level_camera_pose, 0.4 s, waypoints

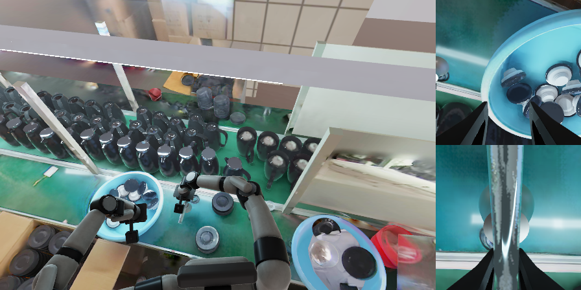R -176 1064 466, 2 100 0, -98 2 19, 19. L -342 900 316, -2 98 18, -99 0 -14, 35. Camera 1173, -1 79 62, 100 1 0
R456766367502600500402502519019 L414725329498598518401500486035

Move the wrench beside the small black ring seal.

R451773367500600500401500514000 L415725329498598518401500486036
